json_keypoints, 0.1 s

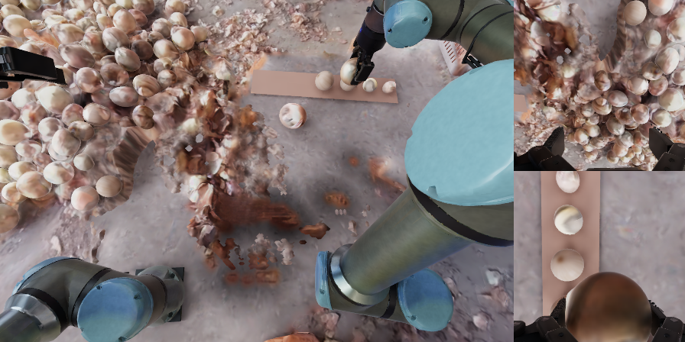R 622 -300 147, 0 0 -100, -99 12 0, 80. L 374 375 428, 51 0 -86, -4 100 -2, 88. Camera 92 25 735, 34 -2 -94, -4 -100 0
{"right": {"points": [621.6, -300.6, 267.1, 671.5, -306.1, 147.1, 571.9, -294.2, 147.0]}, "left": {"points": [312.7, 375.5, 531.5, 372.0, 429.2, 427.1, 376.3, 321.7, 429.7]}}

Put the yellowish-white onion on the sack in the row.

{"right": {"points": [688.2, -192.7, 222.1, 718.1, -195.7, 102.1, 658.3, -188.6, 102.1]}}
